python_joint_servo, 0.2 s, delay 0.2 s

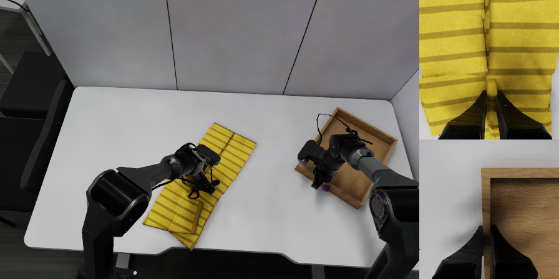R joints 8 114 -70 -2 50 -50, 358 -272 35, 0 0 -100, 83 -55 0, 8. L joints -33 112 -65 2 40 -1, 310 114 22, 7 -3 -100, -55 -84 -1, 12. Camera -50 50 960, 49 3 -87, 7 -100 0
right.servo_j([0.135, 1.992, -1.219, -0.034, 0.877, -0.866])
right.gripper.move(0.008)
left.servo_j([-0.577, 1.963, -1.128, 0.042, 0.704, -0.012])
left.gripper.move(0.012)

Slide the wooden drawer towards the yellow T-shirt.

right.servo_j([0.211, 2.021, -1.263, -0.018, 0.913, -0.510])
right.gripper.move(0.000)
left.servo_j([-0.460, 1.968, -1.153, -0.044, 0.726, 0.510])
left.gripper.move(0.000)
